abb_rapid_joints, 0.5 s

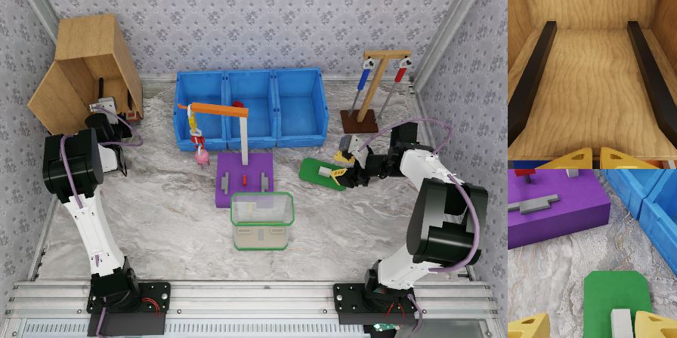R joints -11 91 52 -35 -57 -74, 319 -225 123, 30 79 -53, 94 -33 4, 46. L joints 13 129 61 51 4 1, 546 433 55, 94 17 -30, 17 -98 0, 3. Camera -153 -5 943, 49 0 -87, 0 -100 0
T_ROB_R: MoveAbsJ [-11.2,90.9,52.3,-35.4,-56.9,-74.1], vmax, fine, tool0;
T_ROB_R: g_MoveTo 45.7;
T_ROB_L: MoveAbsJ [13.3,128.9,60.8,51.1,4.4,1.1], vmax, fine, tool0;
T_ROB_L: g_MoveTo 3.0;

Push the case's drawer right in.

T_ROB_R: MoveAbsJ [-13.7,100.6,57.5,-36.7,-53.9,-80.5], vmax, fine, tool0;
T_ROB_R: g_MoveTo 44.6;
T_ROB_L: MoveAbsJ [12.9,131.4,61.4,49.3,3.6,0.9], vmax, fine, tool0;
T_ROB_L: g_MoveTo 2.4;
